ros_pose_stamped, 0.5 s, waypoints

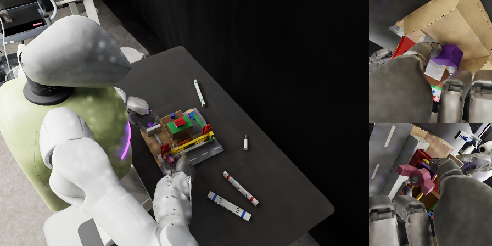R 289 -115 69, -10 71 -70, -98 3 17, 46, tips -46 -65 202, -42 -120 201, -20 -74 103, 1 -77 96, 20 -84 87. L 291 80 70, 16 -48 -86, 99 10 12, 19, tips -43 79 197, -42 108 198, -20 74 102, 0 76 96, 18 82 86. Camera 68 -598 1023, 30 52 -80, 86 -50 0
right_pose: {position: {x: 0.2892, y: -0.1154, z: 0.0689}, orientation: {x: -0.618, y: 0.684, z: 0.322, w: 0.216}}
right_gripper: {position: 0.0459}
right_thumb: {thumb_x: -0.0457, thumb_y: -0.0649, thumb_z: 0.2024}
right_index: {index_x: -0.0423, index_y: -0.1202, index_z: 0.2012}
right_middle: {middle_x: -0.0197, middle_y: -0.0743, middle_z: 0.1029}
right_ring: {ring_x: 0.0009, ring_y: -0.0771, ring_z: 0.0963}
right_little: {little_x: 0.0202, little_y: -0.0840, little_z: 0.0866}
left_pose: {position: {x: 0.2915, y: 0.0801, z: 0.0704}, orientation: {x: 0.659, y: 0.705, z: -0.126, w: 0.229}}
left_gripper: {position: 0.0192}
left_thumb: {thumb_x: -0.0431, thumb_y: 0.0790, thumb_z: 0.1970}
left_index: {index_x: -0.0418, index_y: 0.1080, index_z: 0.1978}
left_middle: {middle_x: -0.0196, middle_y: 0.0738, middle_z: 0.1017}
left_ring: {ring_x: 0.0002, ring_y: 0.0758, ring_z: 0.0963}
left_little: {little_x: 0.0176, little_y: 0.0819, little_z: 0.0862}

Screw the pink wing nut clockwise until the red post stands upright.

right_pose: {position: {x: 0.2890, y: -0.1142, z: 0.0691}, orientation: {x: -0.649, y: 0.657, z: 0.253, w: 0.288}}
right_gripper: {position: 0.0000}
right_thumb: {thumb_x: -0.0399, thumb_y: -0.0786, thumb_z: 0.1977}
right_index: {index_x: -0.0369, index_y: -0.1051, index_z: 0.1966}
left_pose: {position: {x: 0.2915, y: 0.0801, z: 0.0704}, orientation: {x: 0.659, y: 0.705, z: -0.127, w: 0.229}}
left_gripper: {position: 0.0000}
left_thumb: {thumb_x: -0.0435, thumb_y: 0.0781, thumb_z: 0.1974}
left_index: {index_x: -0.0417, index_y: 0.1076, index_z: 0.1977}
